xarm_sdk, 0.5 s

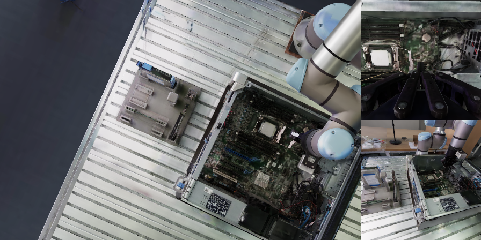R 336 72 108, 0 0 -100, 3 100 0, 0. Camera 481 -278 1494, -4 -2 -100, -40 92 0
arm.set_servo_cartesian([336.3, 71.6, 107.9, -179.9, -0.2, 178.6])
arm.set_gripper_position(0)

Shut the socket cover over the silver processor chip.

arm.set_servo_cartesian([338.2, 79.9, 99.2, -179.9, 0.0, 178.6])
